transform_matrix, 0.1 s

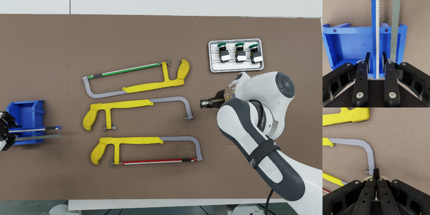R 501 -196 79, -5 40 -92, 10 -91 -40, 1. L 410 514 91, 1 1 -100, -100 -5 -1, 25. Camera 421 -15 889, 9 -2 -100, -1 -100 2
right matrix: 0.994 0.099 -0.050 0.501 0.111 -0.910 0.399 -0.196 -0.006 -0.402 -0.916 0.079; gripper: 0.001
left matrix: 0.049 -0.999 0.008 0.410 -0.999 -0.049 0.011 0.514 -0.010 -0.009 -1.000 0.091; gripper: 0.025

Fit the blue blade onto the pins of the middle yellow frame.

right matrix: 0.994 0.100 -0.049 0.501 0.111 -0.910 0.399 -0.196 -0.005 -0.402 -0.916 0.079; gripper: 0.000
left matrix: 0.055 -0.998 0.003 0.410 -0.998 -0.055 0.001 0.514 0.000 -0.003 -1.000 0.082
